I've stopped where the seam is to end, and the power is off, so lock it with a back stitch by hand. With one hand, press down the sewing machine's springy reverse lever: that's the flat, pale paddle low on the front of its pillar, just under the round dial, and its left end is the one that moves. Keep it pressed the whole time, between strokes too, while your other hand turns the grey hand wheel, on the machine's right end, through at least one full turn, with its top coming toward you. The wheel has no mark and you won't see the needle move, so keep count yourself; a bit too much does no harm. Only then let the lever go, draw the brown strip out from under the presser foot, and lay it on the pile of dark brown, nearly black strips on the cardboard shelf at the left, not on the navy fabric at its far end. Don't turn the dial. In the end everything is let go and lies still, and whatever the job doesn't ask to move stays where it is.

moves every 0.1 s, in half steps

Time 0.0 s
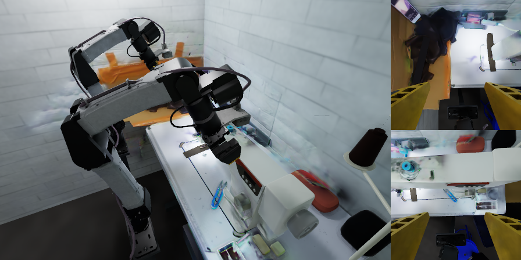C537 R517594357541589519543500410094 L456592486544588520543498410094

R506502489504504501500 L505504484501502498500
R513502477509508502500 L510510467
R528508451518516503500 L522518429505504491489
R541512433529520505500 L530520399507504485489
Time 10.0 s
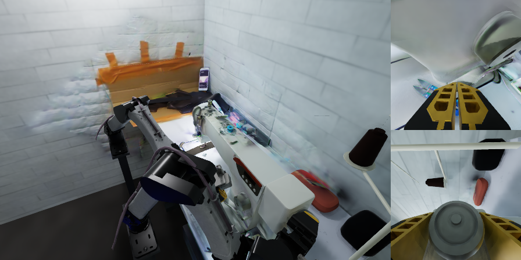C537 R571626319579498562502600500074 L526655360583556505504502400000

R508504503507500498500 L496510495
R509502502504500501520 L497510498
R509502502504500501520 L496510495
R509506502505502504512 L496510495
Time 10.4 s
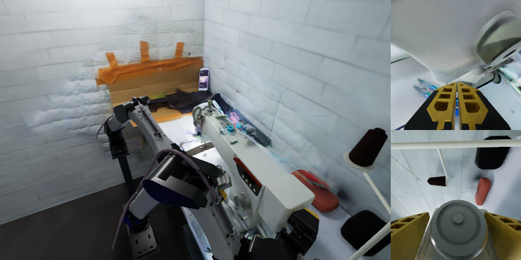C537 R571625320578496563504600501093 L526655360583556505504502400000

R511508499 L496510495
R510508497 L496510495
R509508495 L497510498
R508510493497504510500 L496510495
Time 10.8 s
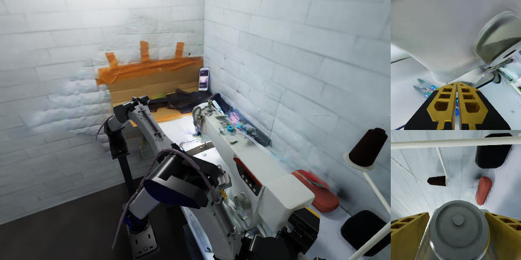C537 R572626320578497563501600503093 L526655360583556505504502400000

R505510494492504519500 L496510495
R500498497480502520500 L496510495
R497486498469502517500 L496510495
R498486499460500519500 L497510498
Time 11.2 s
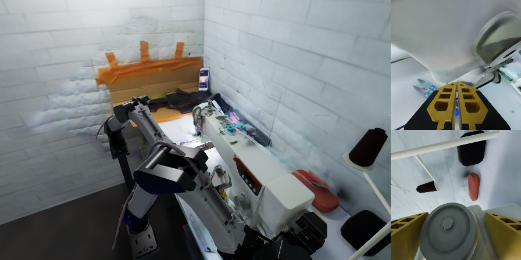C537 R572629320575517564475597505094 L526655360583556505504502400000

R500488497453498524500 L498508496
R502488497444494530500 L495510496
R504490495437492535500 L496510495
R506492492434488540500 L496510495
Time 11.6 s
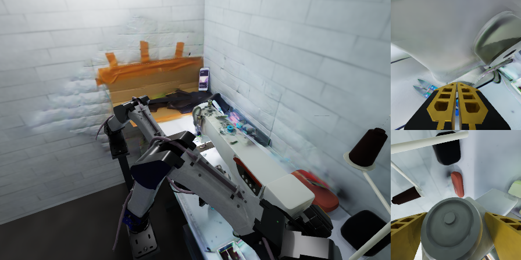C537 R570628322562551560444582489094 L526655360583556505504502400000

R511502483434488545500 L496510495
R508516476442490549500 L496510495
R506524472446492550500 L496510495
R505520471455494539500 L498510496
